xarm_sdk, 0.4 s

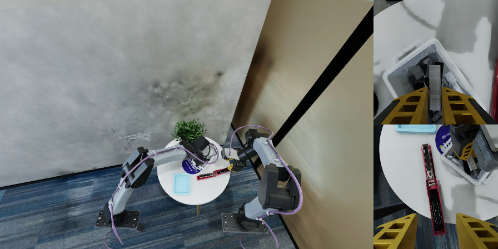R 253 -253 120, -4 54 -84, 100 7 -1, 42. L 319 -127 46, 26 -41 -87, -93 -34 -12, 11. Camera -110 -50 884, 64 3 -77, 3 -100 -2
right.set_servo_cartesian([253.2, -252.7, 119.6, -179.5, -32.7, 93.6])
right.set_gripper_position(387)
left.set_servo_cartesian([318.8, -126.7, 45.7, -172.5, -28.1, -73.7])
left.set_gripper_position(104)

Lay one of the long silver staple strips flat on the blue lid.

right.set_servo_cartesian([253.0, -252.7, 119.5, -179.4, -32.7, 93.5])
right.set_gripper_position(388)
left.set_servo_cartesian([320.3, -128.7, 72.5, -171.2, -31.2, -74.3])
left.set_gripper_position(40)
